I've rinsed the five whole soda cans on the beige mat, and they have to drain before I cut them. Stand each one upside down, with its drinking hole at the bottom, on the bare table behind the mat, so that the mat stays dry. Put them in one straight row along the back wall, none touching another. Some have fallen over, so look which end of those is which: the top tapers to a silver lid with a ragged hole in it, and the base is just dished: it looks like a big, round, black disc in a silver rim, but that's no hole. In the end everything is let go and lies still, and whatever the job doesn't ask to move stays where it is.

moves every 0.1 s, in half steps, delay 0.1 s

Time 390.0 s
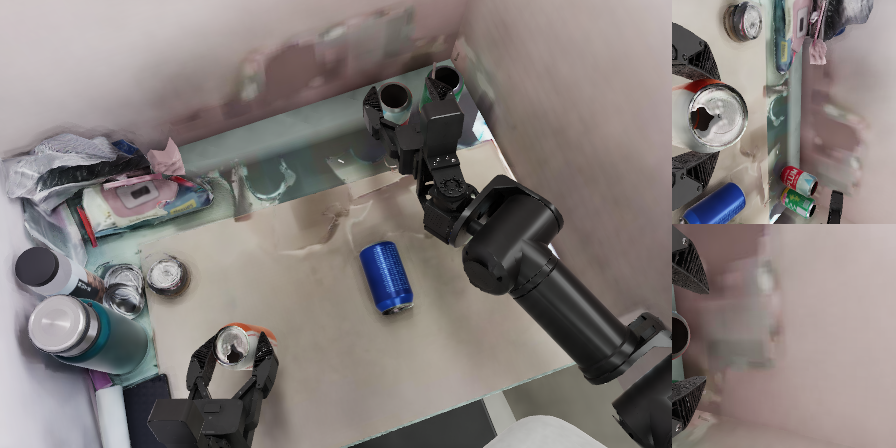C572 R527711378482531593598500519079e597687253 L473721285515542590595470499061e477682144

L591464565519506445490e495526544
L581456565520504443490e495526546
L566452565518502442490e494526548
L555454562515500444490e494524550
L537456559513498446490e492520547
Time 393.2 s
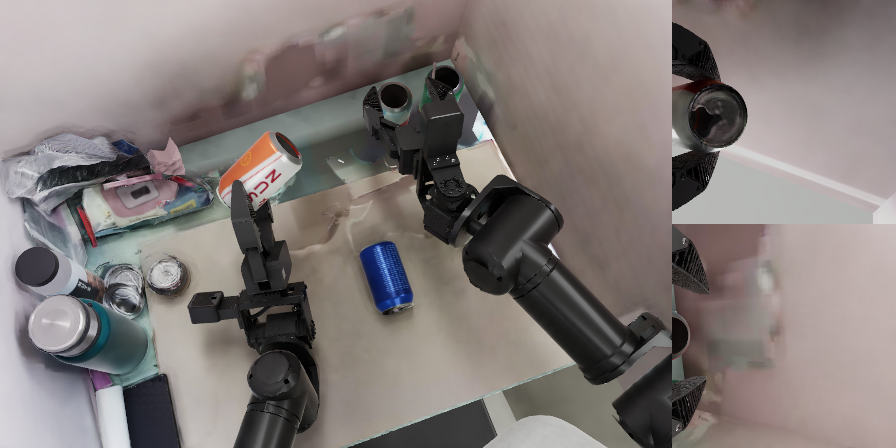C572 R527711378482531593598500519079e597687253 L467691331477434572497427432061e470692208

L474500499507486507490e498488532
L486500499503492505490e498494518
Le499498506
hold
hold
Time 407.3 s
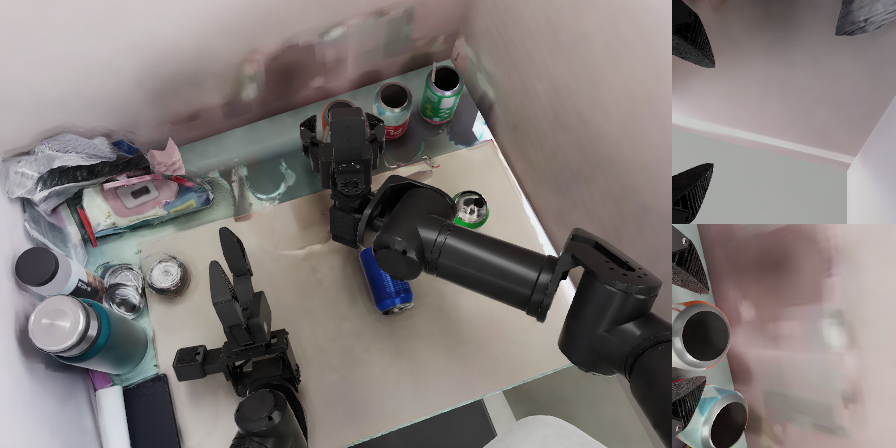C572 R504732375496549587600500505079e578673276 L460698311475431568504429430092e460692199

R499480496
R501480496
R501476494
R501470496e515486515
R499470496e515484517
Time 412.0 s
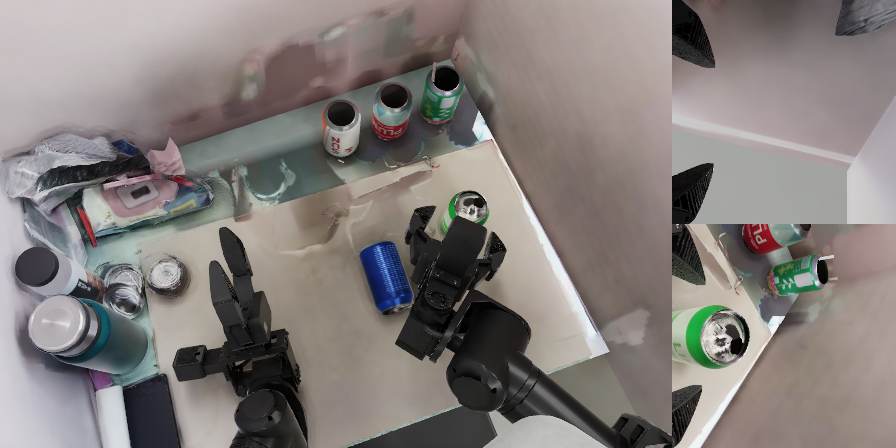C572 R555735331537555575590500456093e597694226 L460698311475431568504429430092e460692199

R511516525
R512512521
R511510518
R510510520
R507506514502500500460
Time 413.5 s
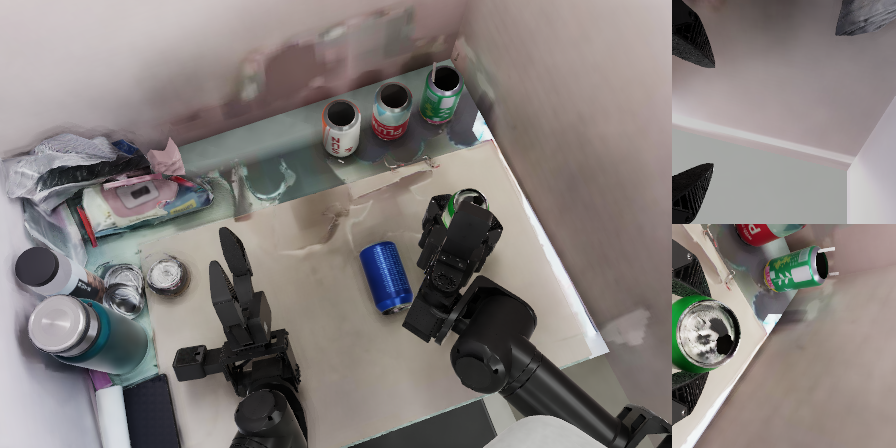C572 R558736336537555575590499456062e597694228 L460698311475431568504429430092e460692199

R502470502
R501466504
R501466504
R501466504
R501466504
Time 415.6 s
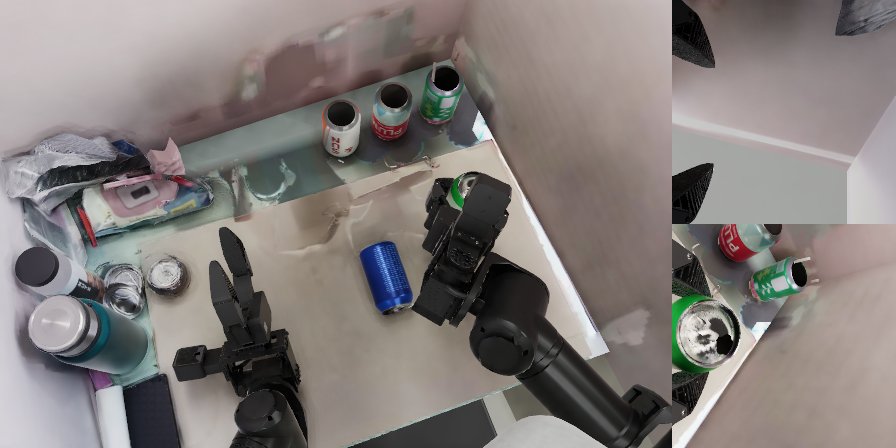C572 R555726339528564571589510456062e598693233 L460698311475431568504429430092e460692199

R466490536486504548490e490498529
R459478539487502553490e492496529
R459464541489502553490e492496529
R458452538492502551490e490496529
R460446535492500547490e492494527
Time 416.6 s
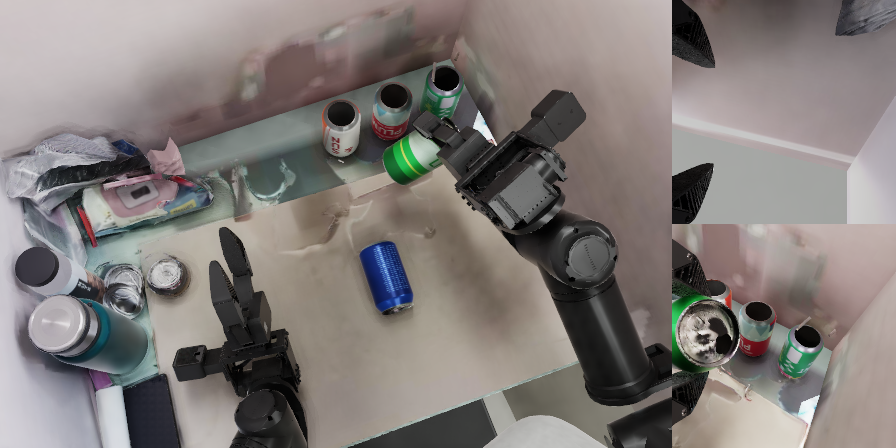C572 R538711352476576560564559451062e595691244 L460698311475431568504429430092e460692199

hold
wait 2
R495504495497500504490e498500500
R480506486494496511490e498500498
R460508476487490522490e501502494
R446506465484486529490e503502495
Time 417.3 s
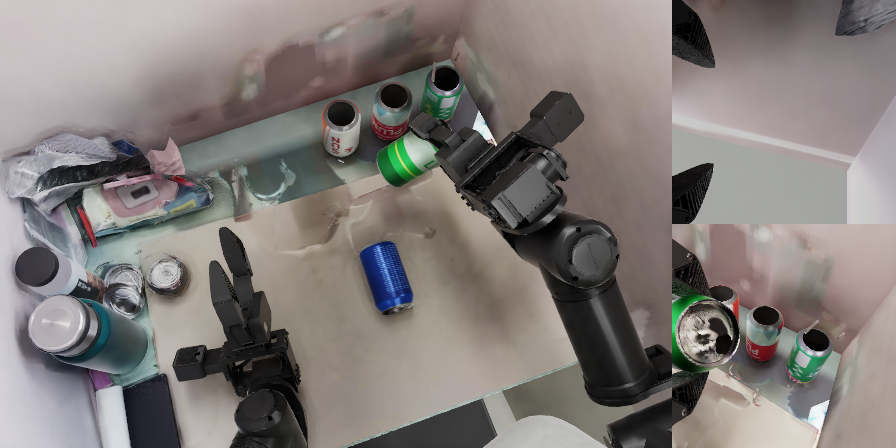C572 R533711349467576556561563451062e595691243 L460698311475431568504429430092e460692199

R439498457482486537490e504502491
R437488450479484543490e504502489
R439476447478484547490e504502489
R444462452478486549490e504502489
R454456456480488547490e504502489
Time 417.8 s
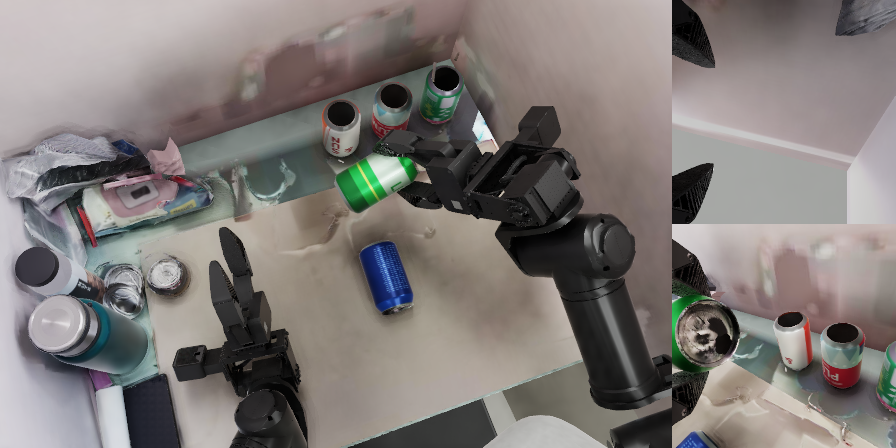C572 R515705336431563535540574446062e596692241 L460698311475431568504429430092e460692199

R465450462483490543490e504502489
R476454469485492536490e504502491
R486462481488496528490e504500493
R494478489492498517490e503500495
R499496496497500505490e500500498
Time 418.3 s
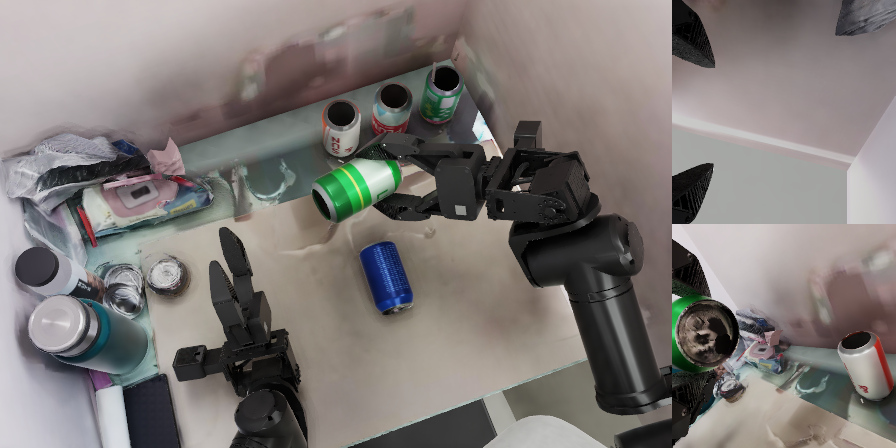C572 R509693329413542524521577440062e597692239 L460698311475431568504429430092e460692199

hold
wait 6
L513498505497504504500e496498499
L545494519491514513500e486496499
L588490530485522523500e475494501
L616488530483528531500e469490504
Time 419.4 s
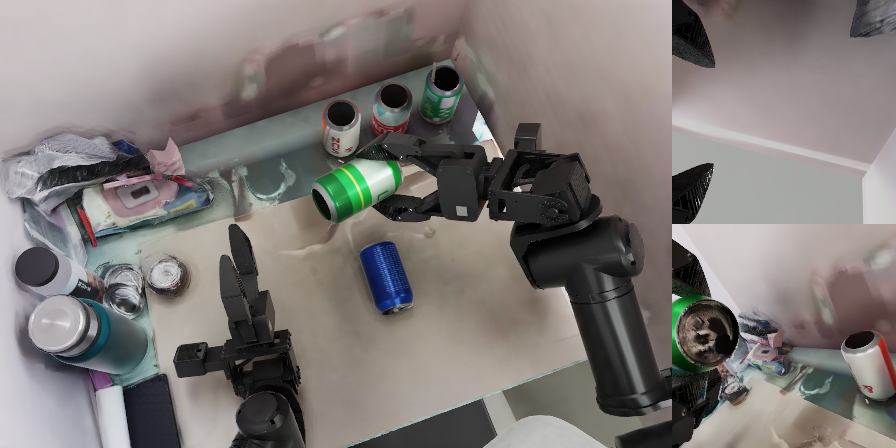C572 R509693329413542524521577439062e597692239 L469697314486435574506425435092e457691199

L629492518480530537500e463488503
L622502502480526537500e459486500
L605506487485520532500e464486499
L581506482489516524500e471488500
L548504485493510515500e480492498
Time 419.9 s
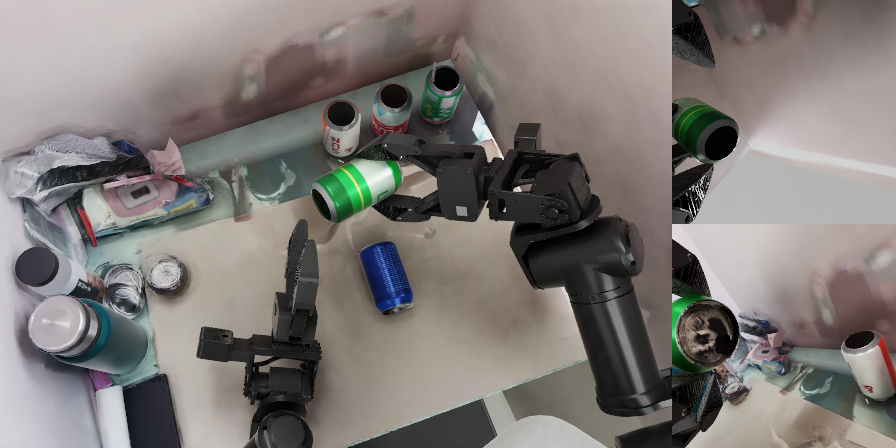C572 R509693329413542524521577439062e597692239 L496698315520448583517418445092e450689199

L518500491496504507500e490496498
L505500497
hold
hold
hold
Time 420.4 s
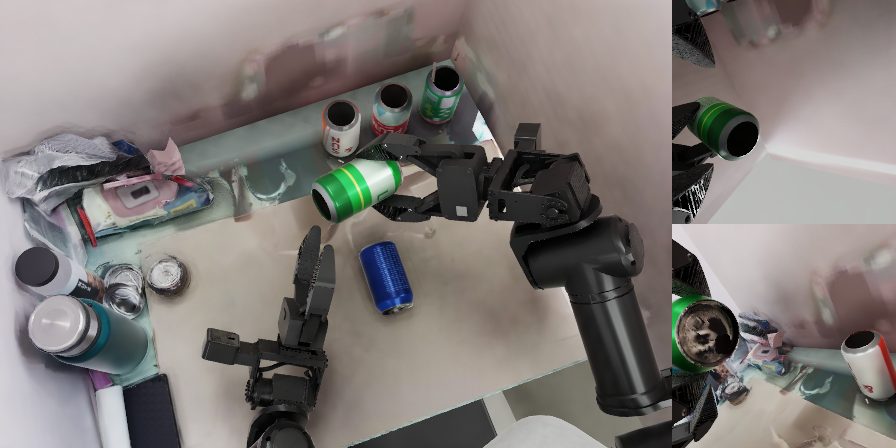C572 R509694329413542524521577439062e597692239 L498698314523450584519418446092e448688200

L511482518498490508500
L519462538497480516500
L530440551496478518500
L532438555496476520500
L527452540499482514500
L520470524500490508500
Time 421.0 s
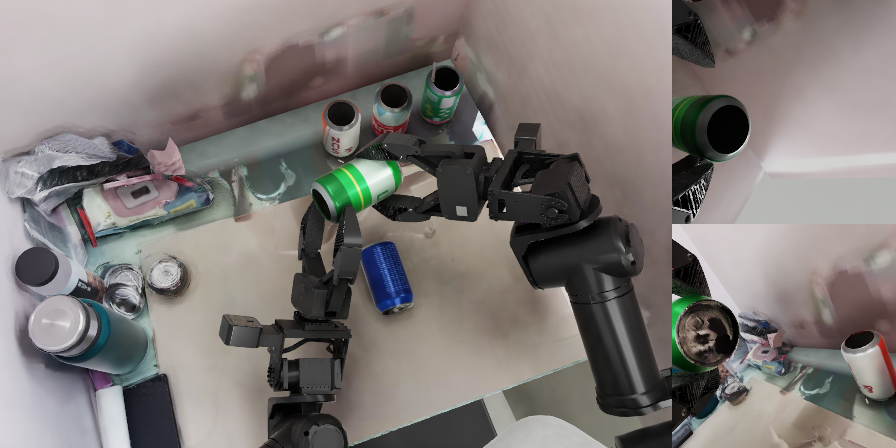C572 R509694329413542524520577439062e597692239 L503687326513457589542421456092e452688206

L508492510499496504460
L504496503500500500460
L502500500500500500460
L502500502500500500475
L502500502500500500483
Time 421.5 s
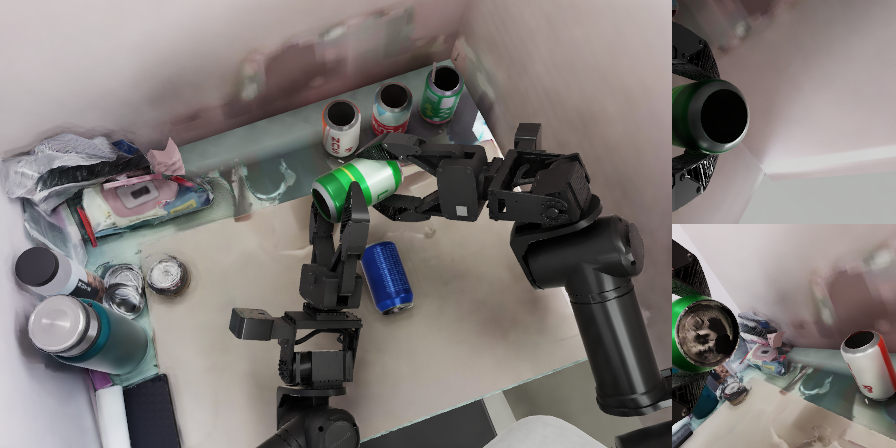C572 R509694329413542524520577439062e597692239 L504686327512457590544421457062e454688209

L502498500500500500483
L502498500500500500483
L502500502
L502500502
L502498502
L500498500
R500500498500498500525 L500498500
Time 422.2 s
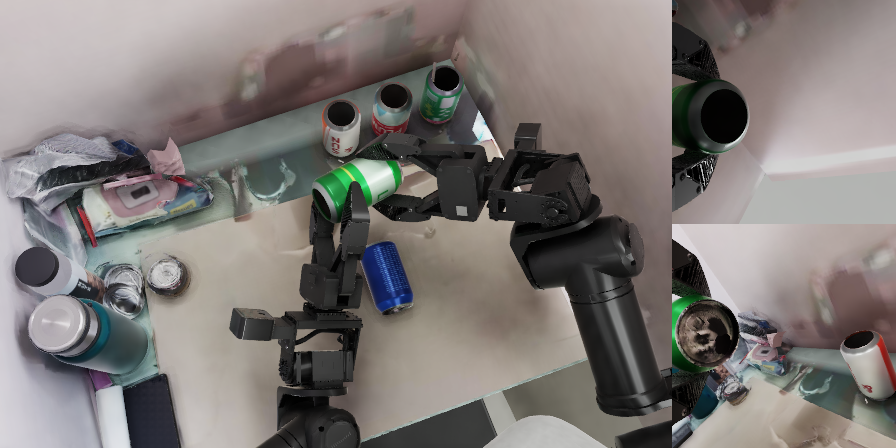C572 R509694330413542524520577439062e597692239 L504686327512457590544421457062e454688209

R500500500500498500524 L502498502
R502500502500500500521 L502500502
R503498505500502500510
R503498505
R501498504
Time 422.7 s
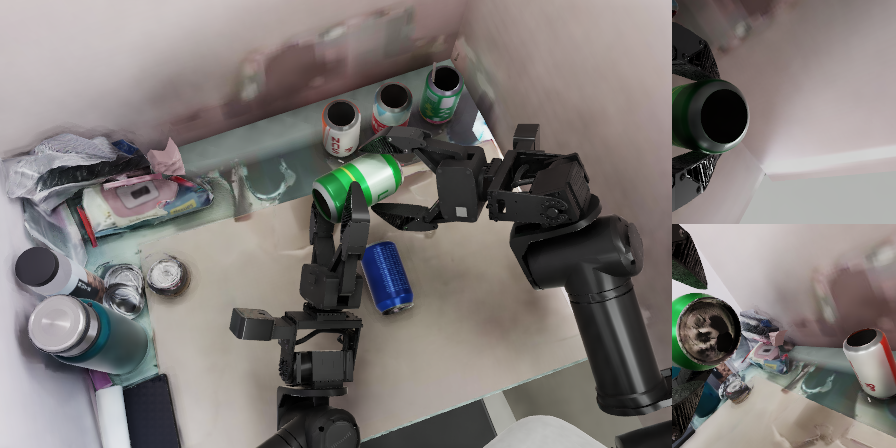C572 R509694329412542523521577439086e597692239 L504686327512457590544421457062e454688209

R502498502
R504498503
R504500503
R503500505
R503500505
R503500505
R503500505
R503500505
R501498504
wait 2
R512496502503502496500e501500496
R540490506504510491500e502504480
R572480506508520483500e504506462
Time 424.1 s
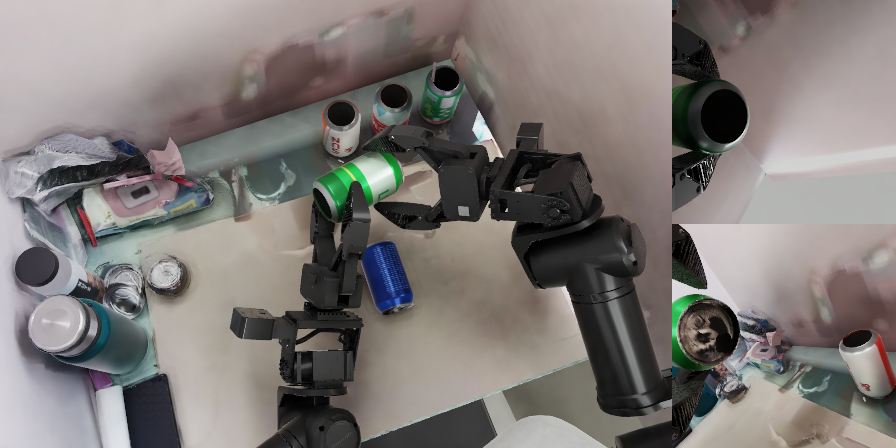C572 R512693330415545526522577440086e597692237 L505686327512457590544421457062e454688209

R595476503508528479500e504508450
R594474499508528481500e504506452
R566482497504518489500e503504466
R529490498501508496500e501502486
R509498498
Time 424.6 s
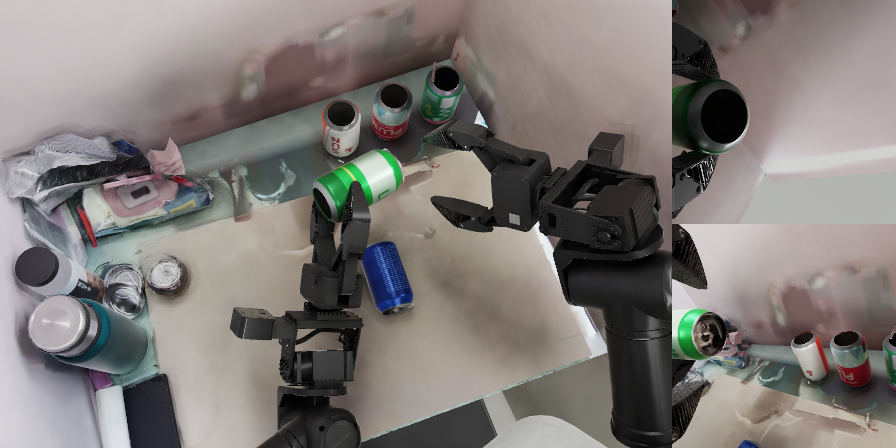C572 R530689331428554543521577439086e598693229 L504686327512457590544421457062e454688209

hold
hold
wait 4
L496514507495496505490
L493528515491490513490
L490544520486486520490
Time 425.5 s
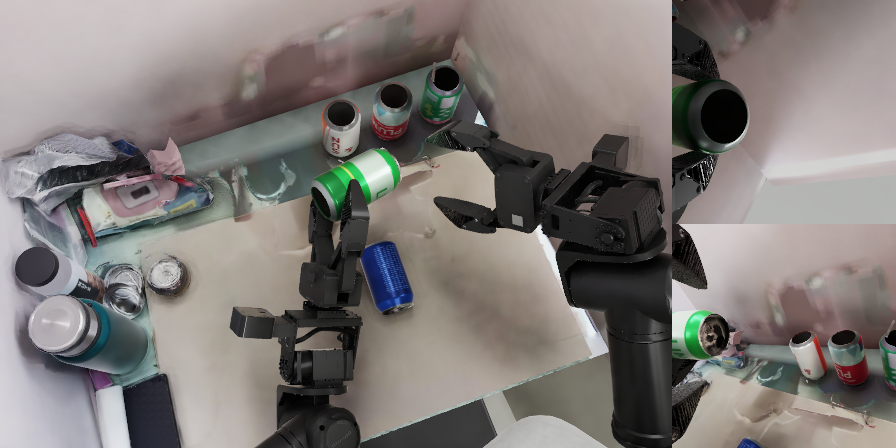C572 R530689330428554543521577439086e598693229 L503689329510461591549422461062e454688210

L489556524481486525490
L486556528480486529490
L484552527480486529490
L486548528478490528490
L487546526478492528490
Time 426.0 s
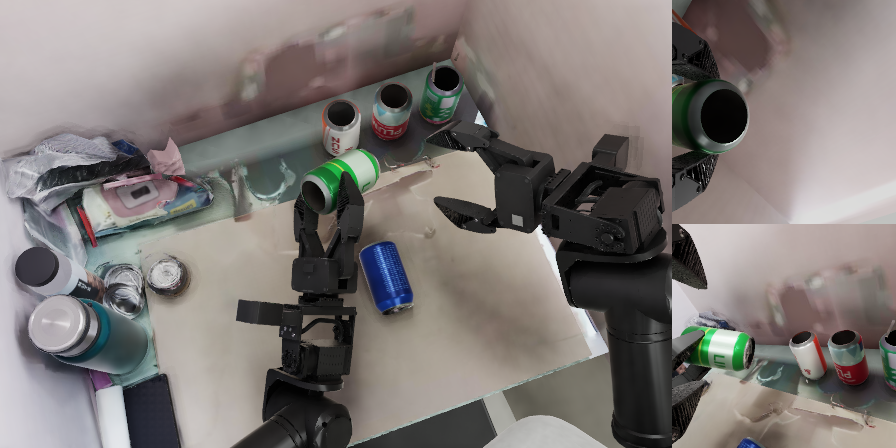C572 R531689330428554543521577439086e598693229 L499703336504481598570431484062e453685215

L483542525478492528490
L483542525478494528490
L483536525478496528490
L483534525476496528490
L483530525476498528490
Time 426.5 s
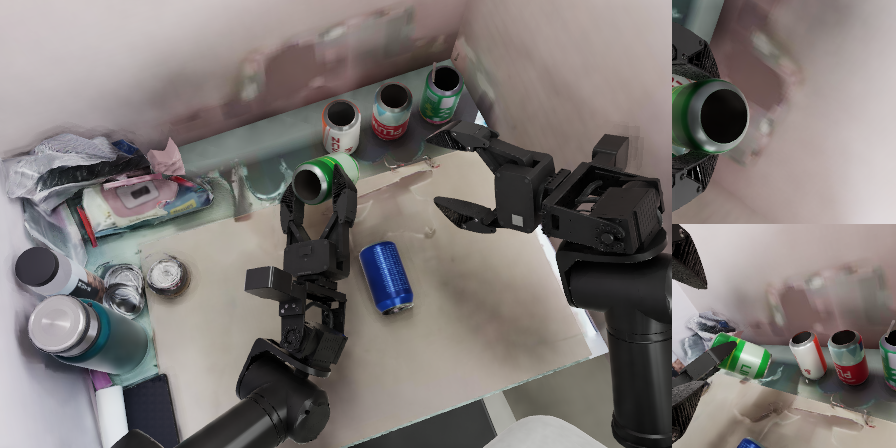C572 R531689330428554543521577439086e598693229 L494714343500504600586449502062e448680221

L483528525478500528490
L481526525476502528490
L483528523474504527490
L481522525476506528490
L481522525476506528490
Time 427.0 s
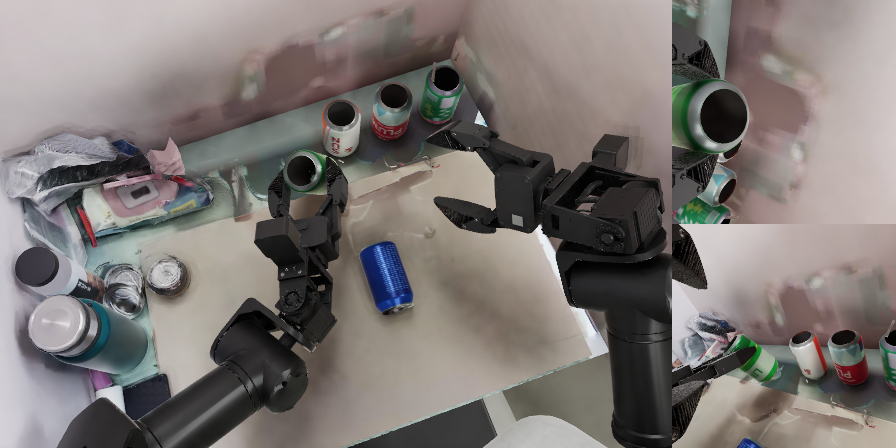C572 R531689330428554543521577439086e598693229 L490723349498527596596474509062e442671228

L478522528476506528490
L479520532476508526490
L478522547479506522490
L479522555484506517490
L484522550489506514490
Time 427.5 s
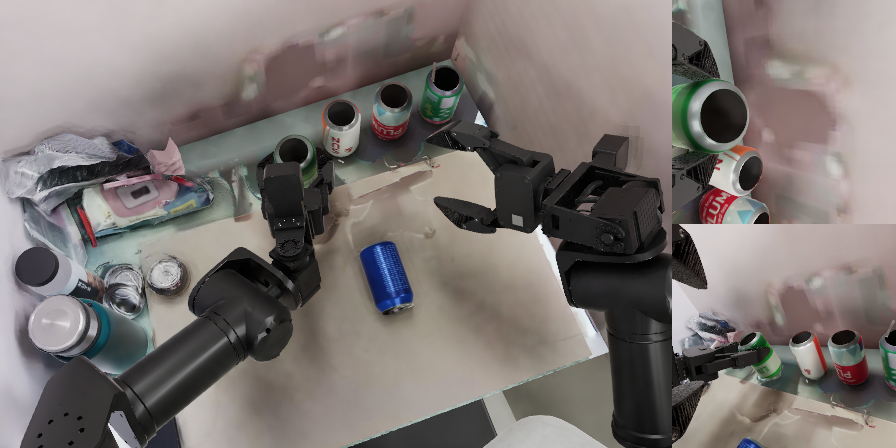C572 R531689330428554543521577439086e598693229 L485730359497546589600496506062e442663237

L486512528494502509490
L492514521
L496520522
L494520521
L494518517
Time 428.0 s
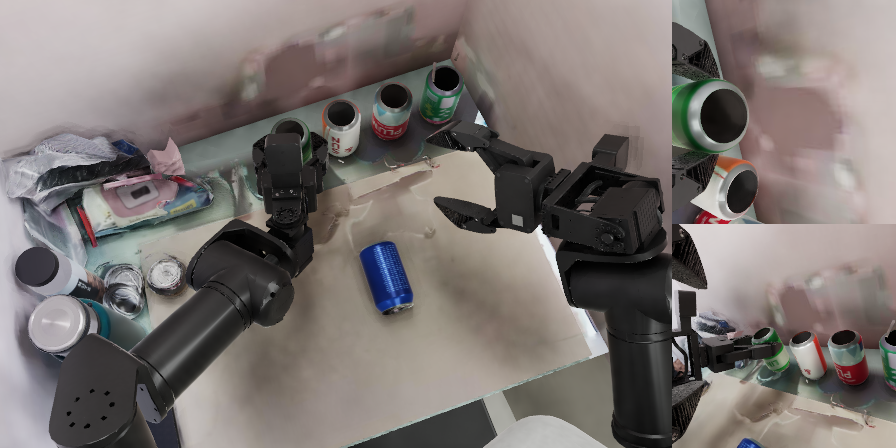C572 R531689330428554543521577439086e598693229 L483733366496548588600500505062e448661242

L495514513
L497508505
L497510504
L499514504
L499516504
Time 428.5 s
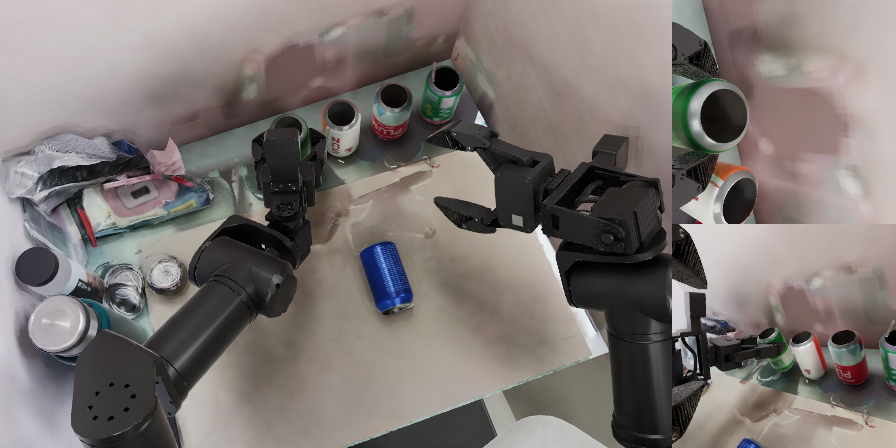C572 R531689330428554543521577439086e598693229 L482736369496548588600500505062e452662243

L500516502
L498512502
L500508500498500502518
L500504498498500502518
L500500500500500500515
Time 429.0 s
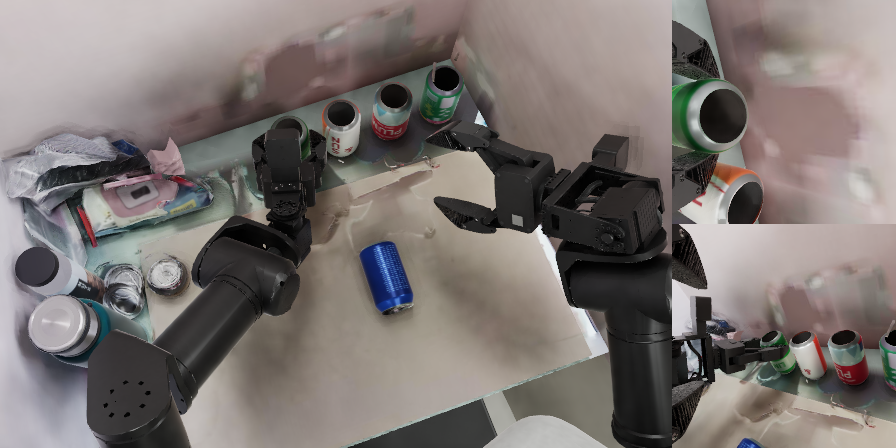C572 R531689330428554543521577439086e598693229 L482738369495549587600500505073e455663244

L500500500500500500507
hold
hold
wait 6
L499488496
L500474492
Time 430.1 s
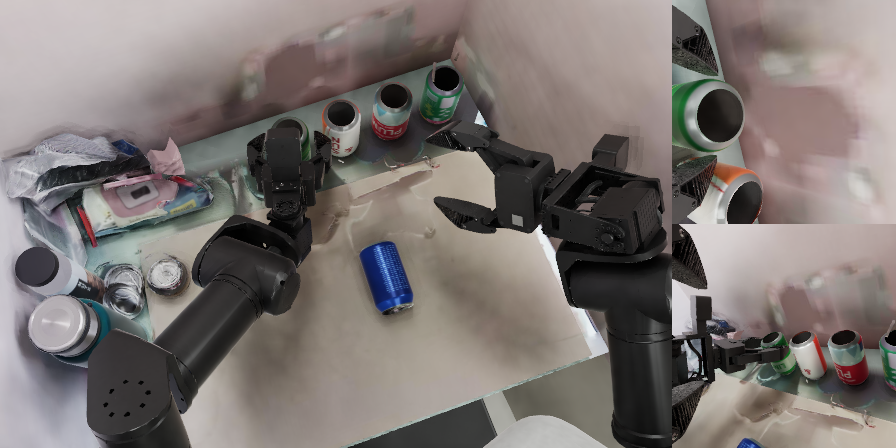C572 R531689330428554543521577439086e598693229 L482737369495549587600500505079e453662244

L500454490
L500442488
L500434490
L500434488
L501438494502500498513
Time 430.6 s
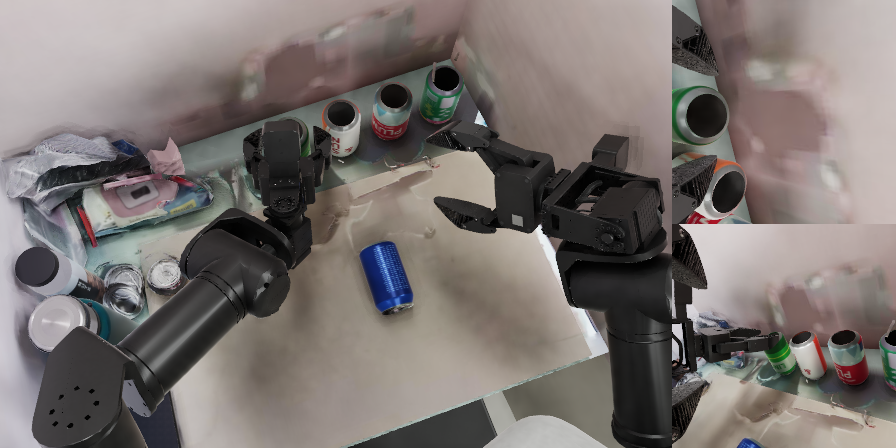C572 R531689330428554543521577439086e598693229 L482724365495549587600501506079e444657243

L502444498502502498514
L500468500500502500511
L498488502500500500505
hold
hold
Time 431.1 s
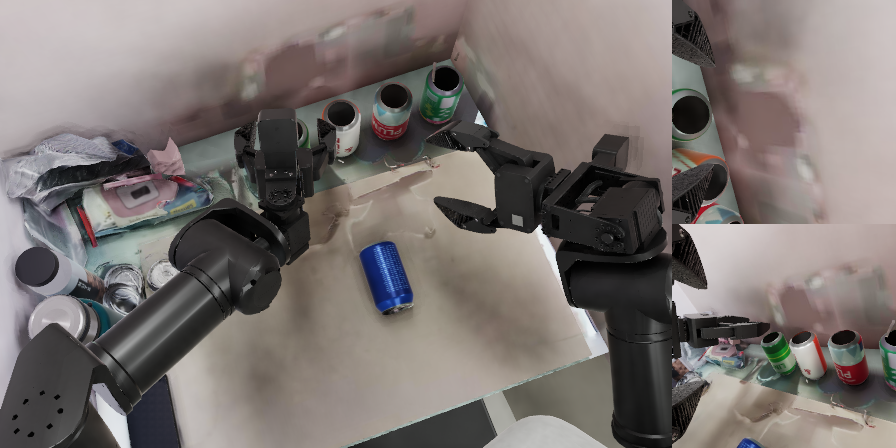C572 R531689330428554543521577439086e598693229 L482717365496549587600500505093e440655242

hold
L506512489495496497500e502506498
L525542458482488486500e507520493
L559580412462482476500e515536487
L595602364445480468500e520550480
L624592331436484465500e526556473
L637568309432492464500e527560467
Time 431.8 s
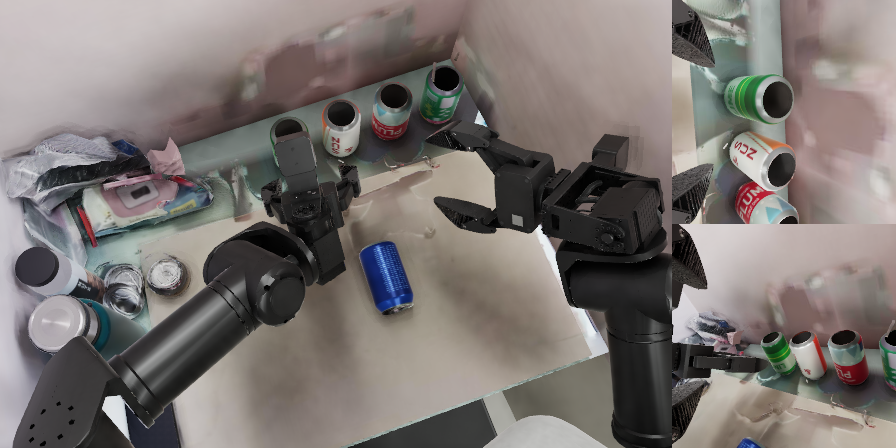C572 R531689330428554543521577439086e598693229 L498737338496579561596486524093e444662238

L635534309435500466500e526556464
L616504330444506472500e525548466
L588484369460510478500e520538471
L552482423477506485500e512524482
L520490471491502494500e506510493
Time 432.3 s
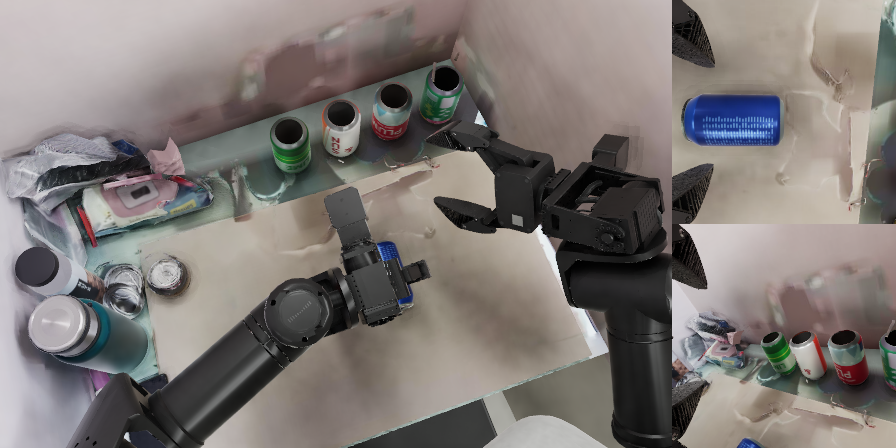C572 R531689330428554543521577439086e598693229 L523740299516597520593478529093e449673232

L505496497
L502500500
hold
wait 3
L505522505
L508542510
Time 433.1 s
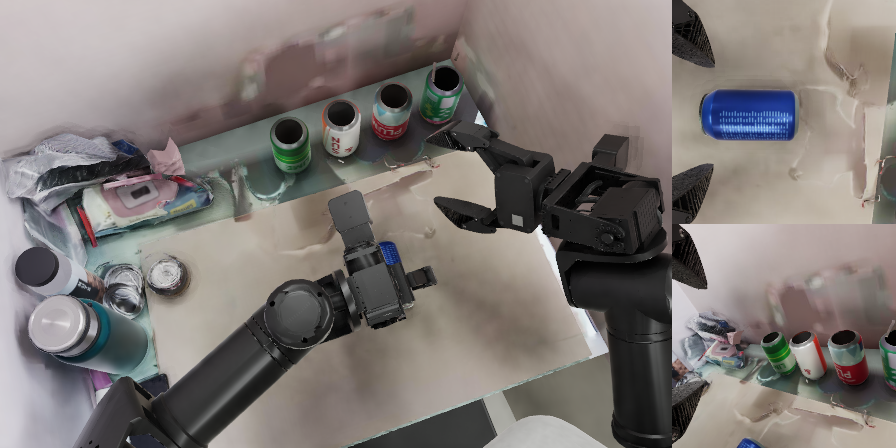C572 R531689330428554543521577439086e598693229 L524741300518596520593477529093e450674231

L509560508
L511568508
L507552504e512494513
L502532498e503490513
L497510504502500502460
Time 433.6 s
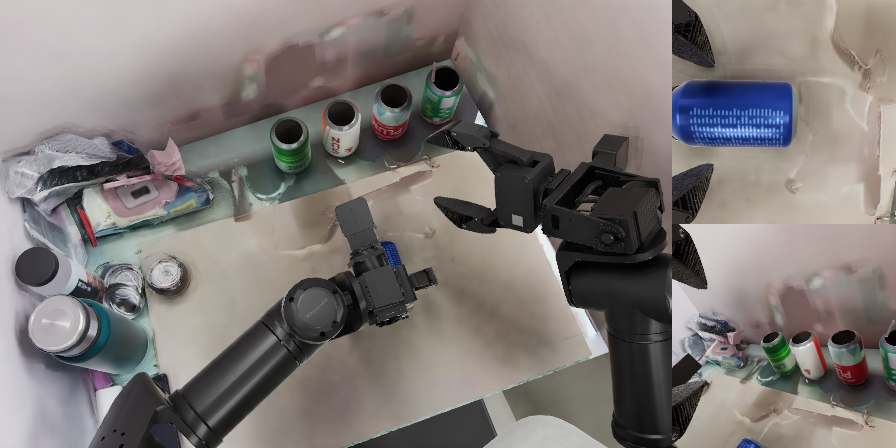C572 R531689330428554543521577439086e598693229 L526753302518596519593477529093e454674233

L498504502502500502460
L500500500500502500460
L500500498500502500474
L500500500500500500483
L500500500500500500483
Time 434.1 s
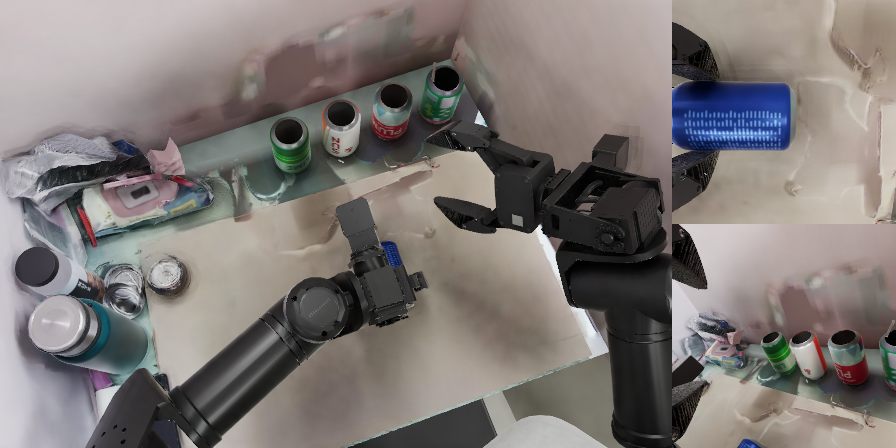C572 R531689330428554543521577439086e598693229 L526754302517597520593477529061e453673234

L500500500500500500483
L500486500
L500470500
L499450504
L497440505
L499440506
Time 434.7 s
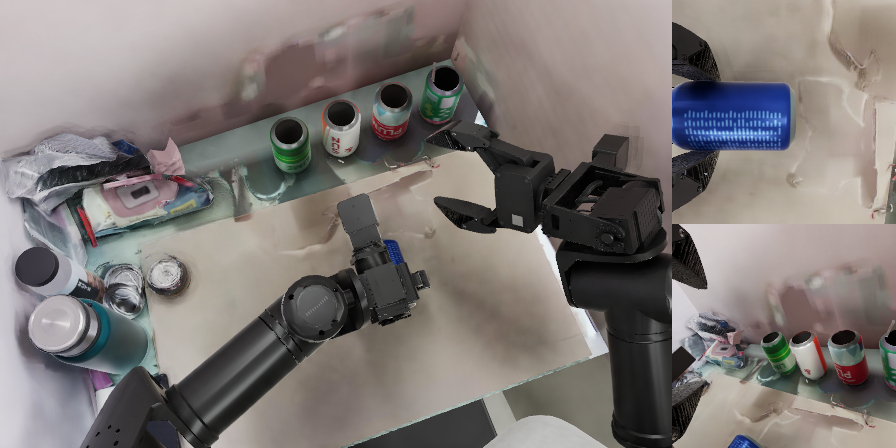C572 R531689330428554543521577439086e598693229 L526746301517597519593478529061e452672234

L499444506e478472516
L499466504e483476515
L495488505
L496502497
hold
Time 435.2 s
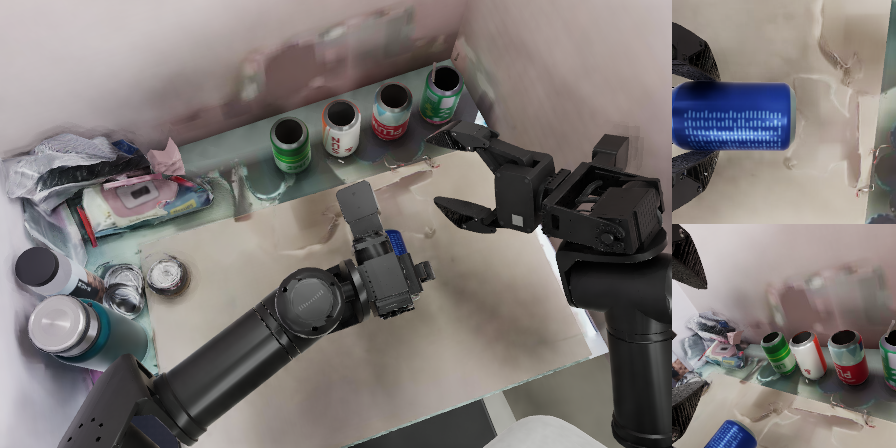C572 R531689330428554543521577439086e598693229 L526739302518596520593477529061e449669236

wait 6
L488500481499498506490
L477498463496498511490
L470508445495500515490
L467516440494498517490e473492492
L471518443495498515490e474484499
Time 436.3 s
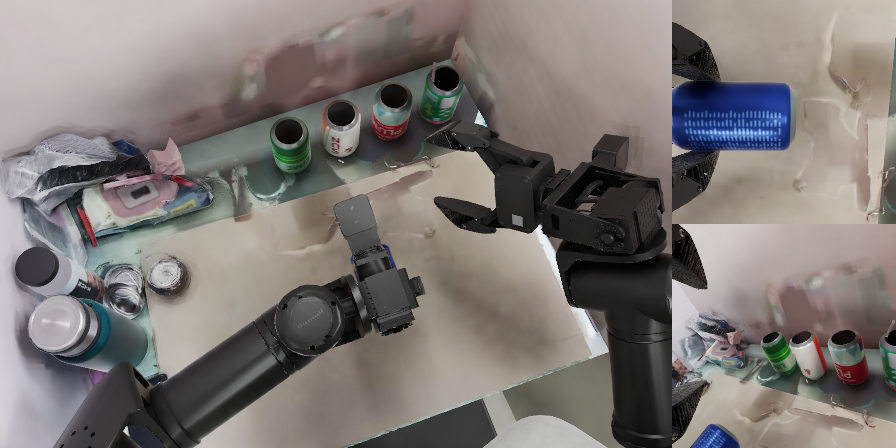C572 R531689330428554543521577439086e598693229 L520740292507598517594488532061e446670234

L471522451495500515490
L474526456495500513490
L479526461496500509490
L487518473497500505490e486482509
L493522486e490476518
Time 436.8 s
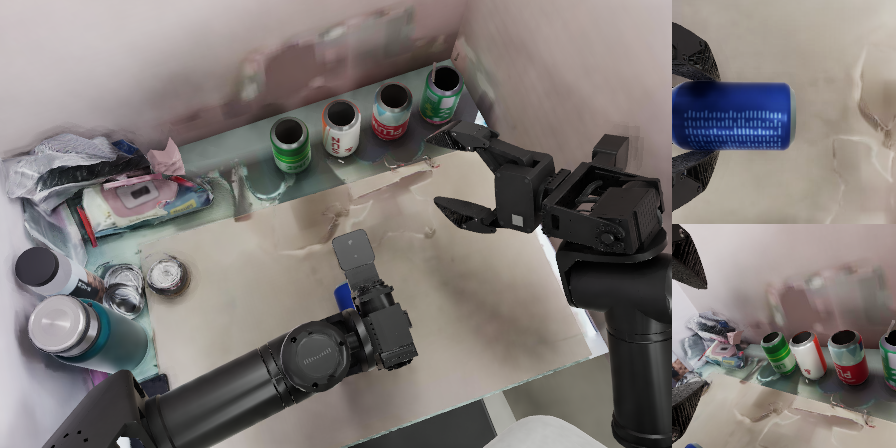C572 R531689330428554543521577439086e598693229 L514745282497599512594498533061e443669232

L492522498
L495526497
L496520499
L499516496500500502490e501484516
L501514496e502480521
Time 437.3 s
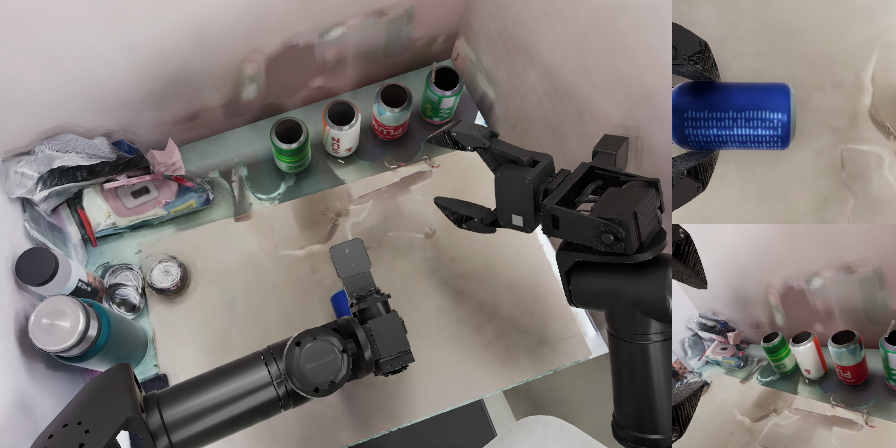C572 R531689330428554543521577439086e598693229 L513750281496599512594499533061e442666234

L500512502
L502514500
L502514500
L502510500500500500524e502490511
L502504500500500500524e500490510
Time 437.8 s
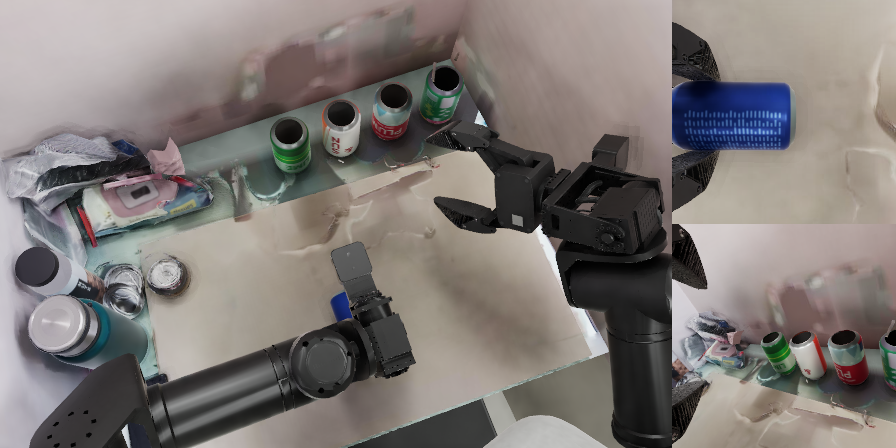C572 R531689330428554543521577439086e598693229 L513753281496599512594500533064e442664236

L499500504502502500520
L500500500500500500508
hold
hold
hold
